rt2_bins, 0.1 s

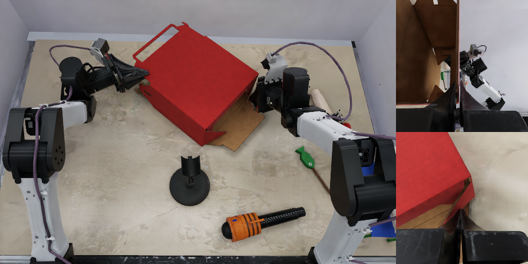R 501 -182 53, 71 43 -56, 39 -90 -19, 0. L 530 146 128, 49 -87 0, 1 0 100, 2. Camera 13 10 862, 41 -3 -91, 0 -100 3

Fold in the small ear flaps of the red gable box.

0 126 126 127 128 129 129 255 129 128 129 128 128 128 255
